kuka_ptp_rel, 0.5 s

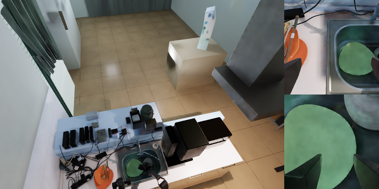R joints 23 135 84 -8 -3 57, 485 -31 -66, 46 25 -85, -43 -78 -46, 39. L joints -1 70 75 -45 0 -1, 351 243 279, 77 -2 -64, -1 -100 1, 86. Camera -65 126 2064, 64 -16 -75, -25 -97 0

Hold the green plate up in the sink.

R: PTP_REL {A1 0.15, A2 1.45, A3 0.99, A4 0.21, A5 0.05, A6 0.82}
R: GRIP(40.0)
L: GRIP(84.8)
